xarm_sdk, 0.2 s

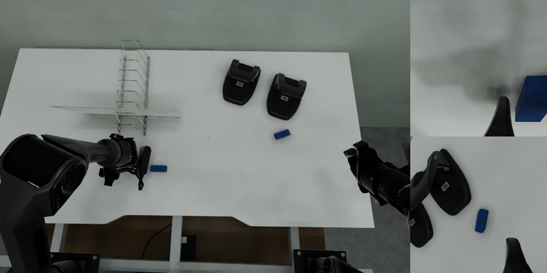R 243 -362 223, 57 -2 -82, -73 -46 -49, 39. L 289 265 16, 7 49 -87, -99 14 0, 48. Camera 105 -23 829, 31 0 -95, -1 -100 0
right.set_servo_cartesian([243.0, -362.4, 222.7, -149.0, -16.1, -67.1])
right.set_gripper_position(335)
left.set_servo_cartesian([289.1, 265.0, 15.8, -179.9, 29.4, -98.0])
left.set_gripper_position(413)

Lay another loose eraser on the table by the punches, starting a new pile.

right.set_servo_cartesian([243.1, -362.4, 222.7, -149.0, -16.0, -67.2])
right.set_gripper_position(341)
left.set_gripper_position(179)
